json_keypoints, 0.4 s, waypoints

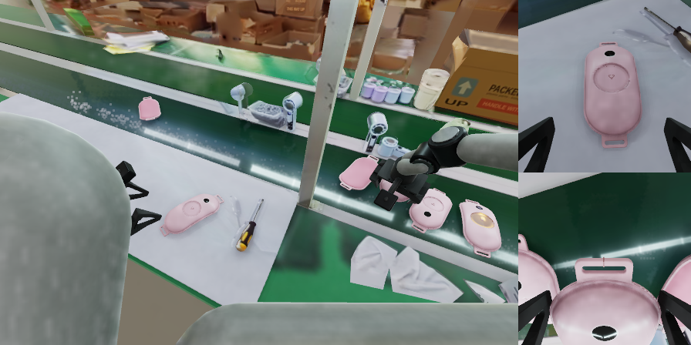R 535 -315 70, 19 -17 -97, 66 75 0, 86. L 452 338 118, 47 -65 -60, -81 -59 0, 89. Base. Camera 65 61 630, 70 1 -71, 0 -100 0
{"right": {"points": [512.4, -294.6, 186.2, 500.1, -355.1, 70.4, 570.5, -275.7, 70.1]}, "left": {"points": [395.7, 415.2, 190.4, 407.7, 305.7, 118.0, 496.2, 369.7, 118.2]}, "base": [0.0, 0.0, 0.000]}

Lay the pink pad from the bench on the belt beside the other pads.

{"right": {"points": [542.6, -329.5, 181.2, 537.1, -382.2, 65.4, 593.8, -318.3, 65.1]}, "left": {"points": [394.6, 415.2, 190.1, 407.2, 305.5, 117.9, 495.8, 370.2, 118.4]}, "base": [0.0, 0.0, 0.001]}
